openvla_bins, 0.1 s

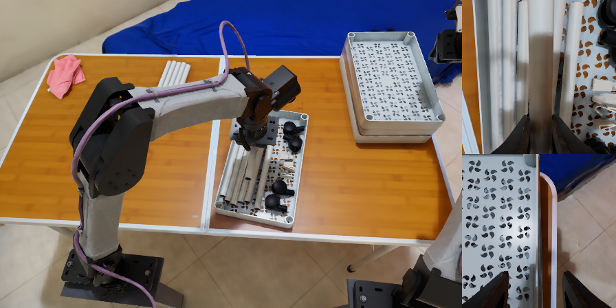R 524 -244 760, 6 -3 100, 100 2 -6, 40. L 59 -33 754, 10 28 96, 98 14 -14, 15. Camera 731, -5 -50 -87

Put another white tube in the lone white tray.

128 128 128 128 128 128 114 132 130 127 128 129 129 0
